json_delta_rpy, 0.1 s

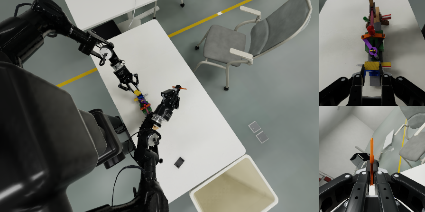R 456 13 293, 84 54 -2, 31 -52 -80, 6. L 277 169 109, 18 -72 -68, -97 -3 -22, 28. Camera 280 -142 846, 11 21 -97, 89 -46 0

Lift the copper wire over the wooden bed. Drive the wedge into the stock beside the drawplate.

{"right": {"grip": 0.00}, "left": {"position": {"x": 0.7, "y": -0.8, "z": -1.4}, "grip": 0.18}}
